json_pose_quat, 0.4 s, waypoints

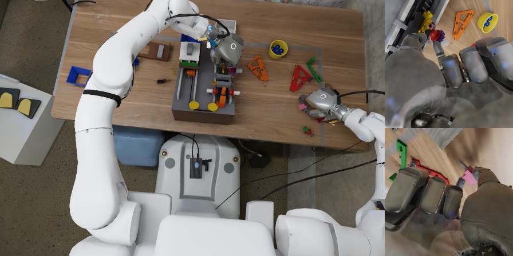R 446 -422 38, 10 -7 -99, -94 -33 -8, 18, tips -58 -147 234, -57 -176 236, -29 -143 139, -8 -144 134, 11 -149 126. L 544 -51 178, 23 1 -97, 8 -100 1, 16, tips -61 153 218, -60 177 219, -33 153 124, -12 156 120, 8 161 112. Camera 107 43 1037, 20 2 -98, 8 -100 0
{"right": {"position": [0.446, -0.422, 0.038], "rotation": [0.004, -0.814, 0.578, -0.061], "gripper": 0.018, "thumb": [-0.058, -0.147, 0.234], "index": [-0.057, -0.176, 0.236], "middle": [-0.029, -0.143, 0.139], "ring": [-0.008, -0.144, 0.134], "little": [0.011, -0.149, 0.126]}, "left": {"position": [0.544, -0.051, 0.178], "rotation": [0.001, 0.993, 0.039, 0.114], "gripper": 0.016, "thumb": [-0.061, 0.153, 0.218], "index": [-0.060, 0.177, 0.219], "middle": [-0.033, 0.153, 0.124], "ring": [-0.012, 0.156, 0.120], "little": [0.008, 0.161, 0.112]}}

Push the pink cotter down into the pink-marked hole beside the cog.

{"right": {"position": [0.445, -0.422, 0.039], "rotation": [0.004, -0.815, 0.577, -0.061], "gripper": 0.000, "index": [-0.057, -0.175, 0.236]}, "left": {"position": [0.493, -0.024, 0.211], "rotation": [0.057, 0.994, 0.083, 0.044], "gripper": 0.018, "thumb": [-0.061, 0.154, 0.218]}}
